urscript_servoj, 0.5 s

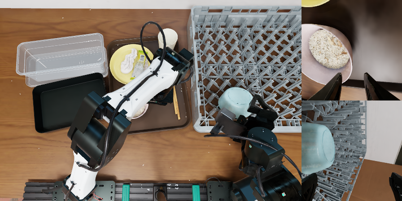R joints 24 26 22 -25 34 -71, 237 -251 196, 89 -23 -39, 37 -13 92, 91. L joints -41 122 99 -78 -8 -38, 299 34 83, -3 24 -97, -5 -97 -24, 29. Camera 62 33 786, 32 0 -95, 0 -100 0
servoj([0.4259, 0.4463, 0.3894, -0.4421, 0.5939, -1.2474]) # right
rq_move(0) # right
servoj([-0.7145, 2.1368, 1.7346, -1.3608, -0.1426, -0.6656]) # left
rq_move(175) # left

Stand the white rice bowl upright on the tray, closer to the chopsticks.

servoj([-0.7092, 2.0892, 1.6264, -1.2584, -0.1434, -0.6390]) # left
rq_move(177) # left
